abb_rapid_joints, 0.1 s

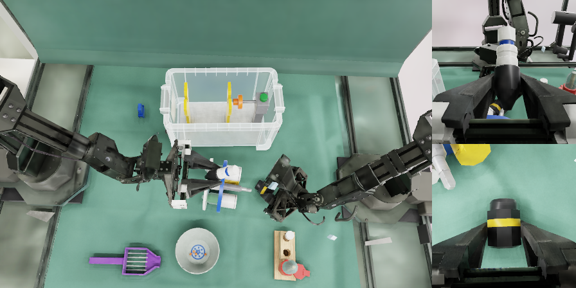R joints 24 0 57 -75 30 120, -22 -156 19, 31 52 -79, 86 -51 0, 36. L joints -11 4 45 -13 -51 9, -52 -9 222, 1 -100 2, -100 -1 0, 25. Camera -281 -12 924, 40 1 -92, 5 -100 1
T_ROB_R: MoveAbsJ [24.4,-0.5,57.1,-74.6,30.5,120.5], vmax, fine, tool0;
T_ROB_R: g_MoveTo 35.8;
T_ROB_L: MoveAbsJ [-11.1,3.8,45.2,-13.5,-50.7,8.8], vmax, fine, tool0;
T_ROB_L: g_MoveTo 25.5;

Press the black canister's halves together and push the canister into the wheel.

T_ROB_R: MoveAbsJ [24.2,-6.1,55.5,-64.1,32.8,107.9], vmax, fine, tool0;
T_ROB_R: g_MoveTo 0.0;
T_ROB_L: g_MoveTo 0.0;
